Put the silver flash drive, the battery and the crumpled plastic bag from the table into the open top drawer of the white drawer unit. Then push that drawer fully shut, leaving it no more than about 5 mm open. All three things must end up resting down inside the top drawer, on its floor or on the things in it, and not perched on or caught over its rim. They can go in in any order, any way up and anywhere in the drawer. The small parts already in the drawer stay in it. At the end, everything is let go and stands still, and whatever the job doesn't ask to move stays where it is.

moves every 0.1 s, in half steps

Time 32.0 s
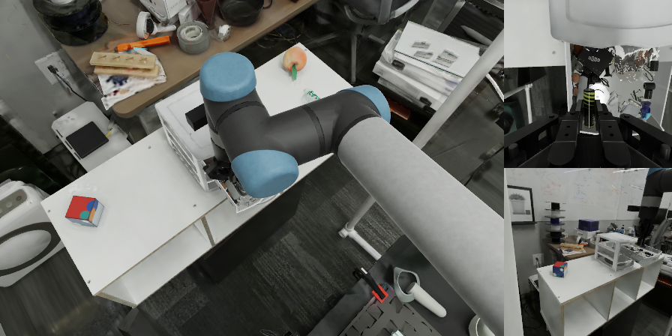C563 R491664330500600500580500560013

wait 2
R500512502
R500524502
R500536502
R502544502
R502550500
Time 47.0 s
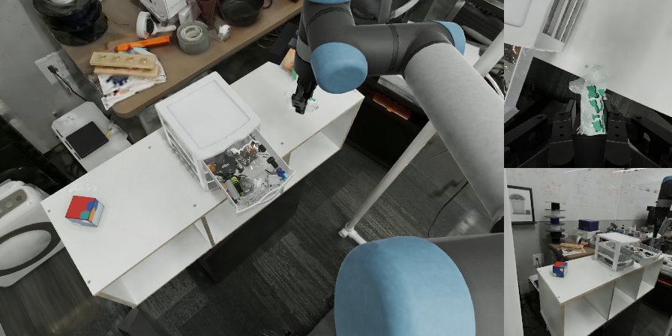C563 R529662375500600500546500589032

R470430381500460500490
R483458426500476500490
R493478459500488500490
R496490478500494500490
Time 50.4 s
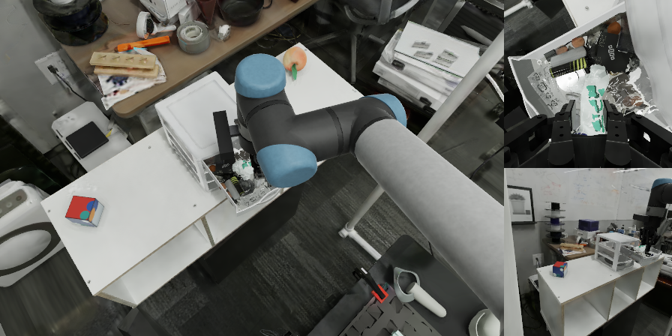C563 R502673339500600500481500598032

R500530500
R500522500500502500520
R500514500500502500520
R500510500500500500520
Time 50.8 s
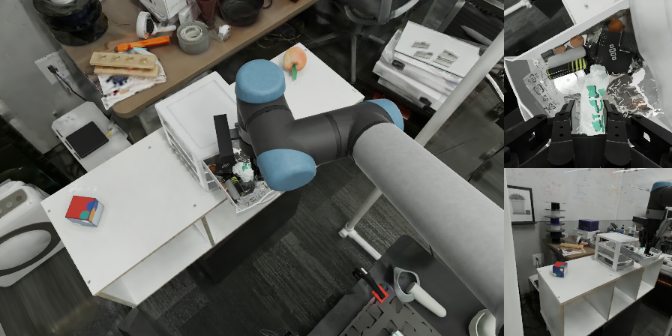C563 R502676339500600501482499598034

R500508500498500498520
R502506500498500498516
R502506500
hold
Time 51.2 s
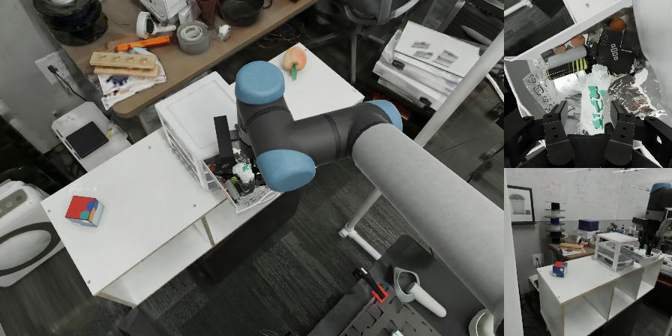C563 R502677339500600500482500598052

hold
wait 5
R498486500
R500474500
R500464500
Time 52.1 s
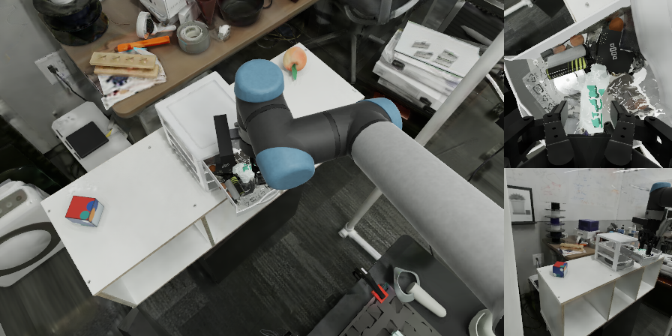C563 R502676339500600499482501598052

R500454500
R500450500
R500454500
R500460498502500502508
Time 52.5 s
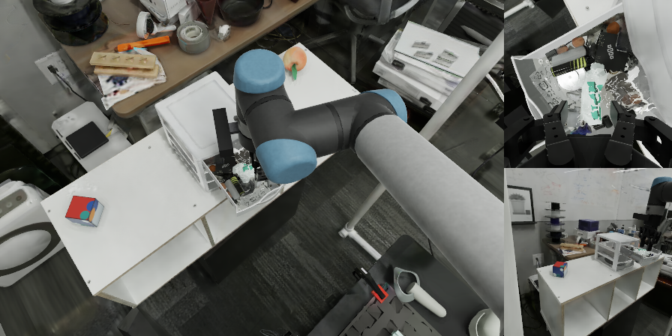C563 R502671339500600499482501598052

R500464498502500502508
R500474498502500502508
R500482500500500500508
R500488500
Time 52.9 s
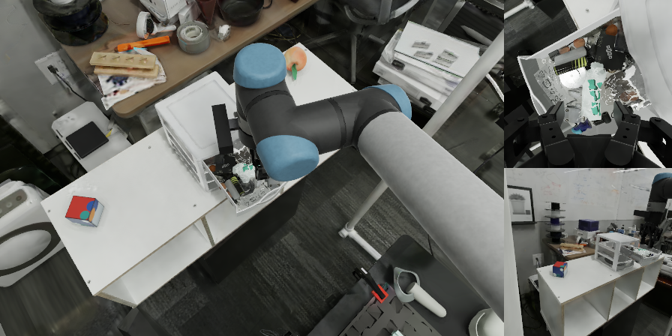C563 R502668339500600500482500598060

R500492500
R500494500
R500496500
hold
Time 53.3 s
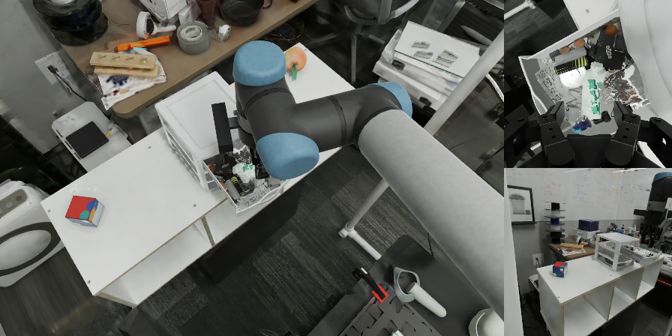C563 R502667339500600499482501598059

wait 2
R502498498502504502500
R505500493505512505500
R512500486508528509500
R518504474511544514500
R526506465514562520500
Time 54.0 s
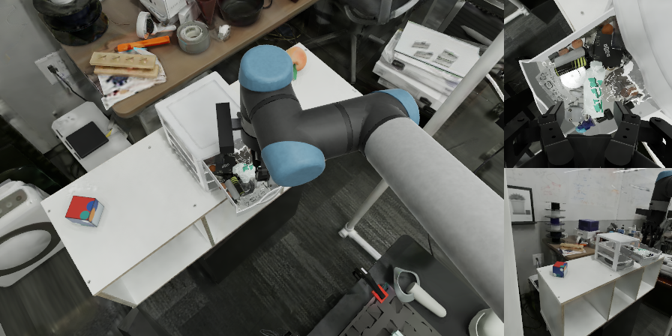C563 R503666338497600503492497600059

R533508455516576523500
R535510447518588529500
R538512438518596533500
R537514432517598538500
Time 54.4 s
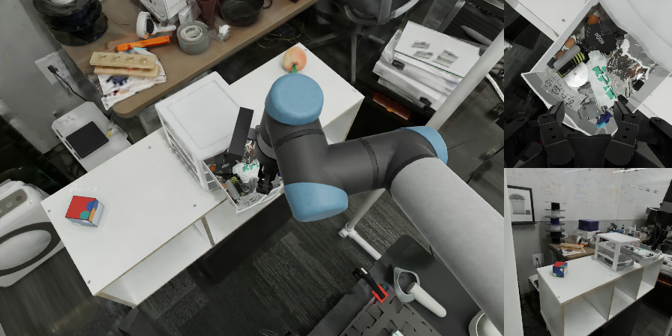C563 R506667333490599511522491597059

R536516428516598542500
R534516429514594542500
R530518432512586543500
R525518437509576539500
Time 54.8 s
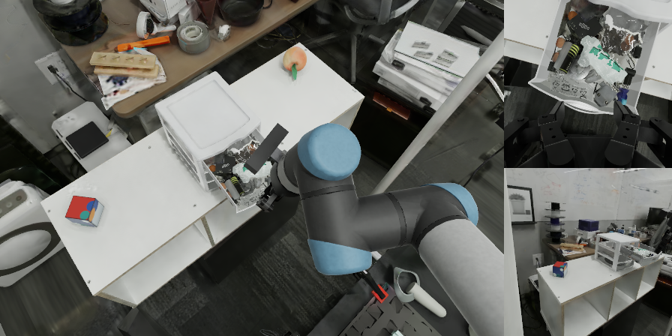C563 R511668324480594526563492577059

R519516446506562533500
R515514459505546526500
R509512472503530516500
R505510483502518510500
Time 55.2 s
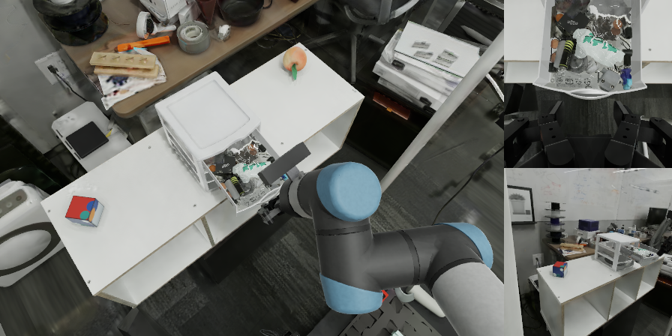C563 R512669319475591533579499562059

R504508491501510504500
R503506495
R502506498
R502506498
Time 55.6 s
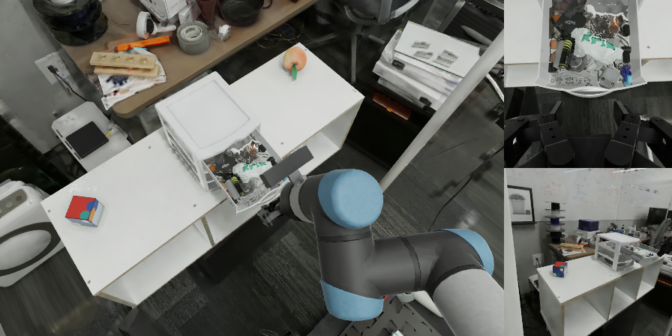C563 R513670318475590535580499559059

R502506498
R502504498
hold
hold
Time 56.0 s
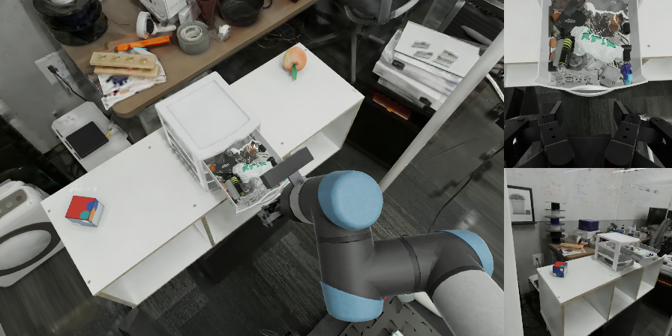C563 R513670318475591534581500559059

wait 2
R497512505
R496522509
R492532514
R488538514
R486542515
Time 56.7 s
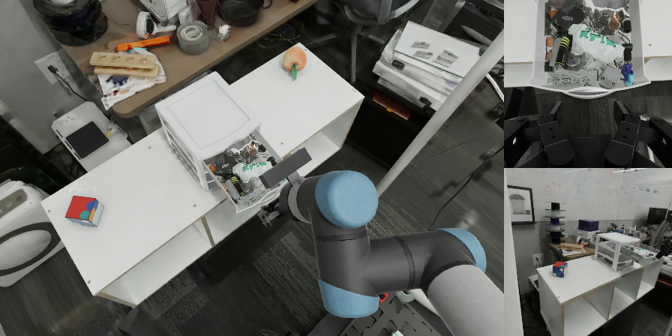C563 R512673319475591534581500559059

R486544515
R488538512
R483526517
R478516524
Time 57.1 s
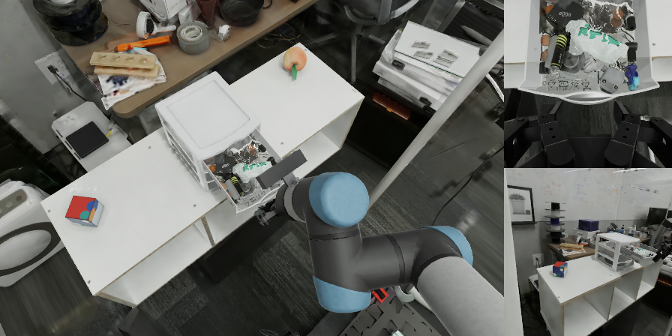C563 R511678321475591534581500559059

R475508529
R470502536
R469500540
R467498543
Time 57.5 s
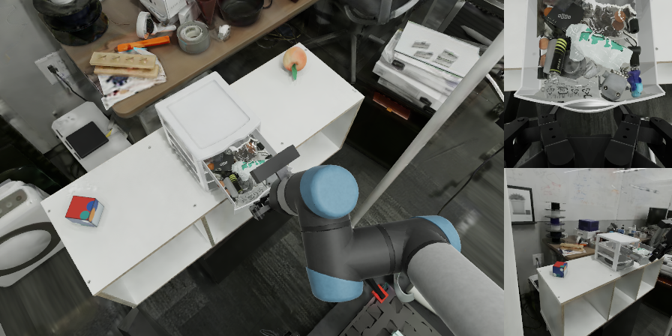C563 R508679325476591534581500559059

R467498543
R467498543
R467496543
R467496543
